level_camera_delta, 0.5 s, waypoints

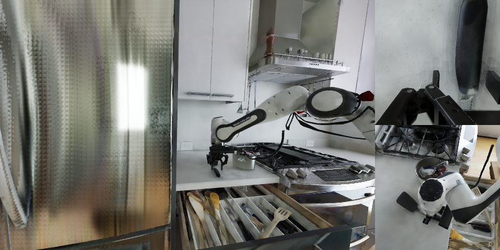R 205 360 815, 3 100 6, -100 3 4, 60. Camera 380, 0 9 100, 100 -3 0

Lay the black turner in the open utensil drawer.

R497508506501498503499
